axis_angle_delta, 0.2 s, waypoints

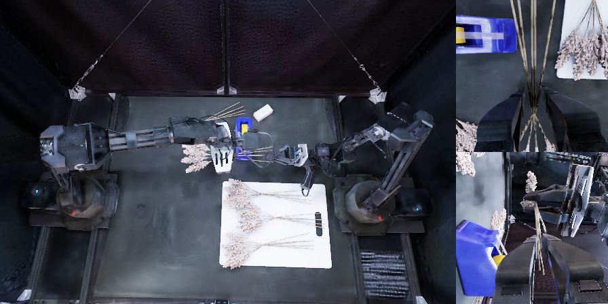R 132 -137 125, -7 100 4, -12 -5 99, 4. L 128 -5 115, 3 -23 -97, -100 -8 -1, 16. Camera -168 -18 971, 34 1 -94, 2 -100 0

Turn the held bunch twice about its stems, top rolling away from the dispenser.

right position: 0.0 -0.3 -0.3; rotation: -0.30 0.85 -0.43 1.8; gripper: 0.0
left position: -0.4 -0.4 0.4; rotation: -0.52 0.59 -0.61 1.4; gripper: 0.0
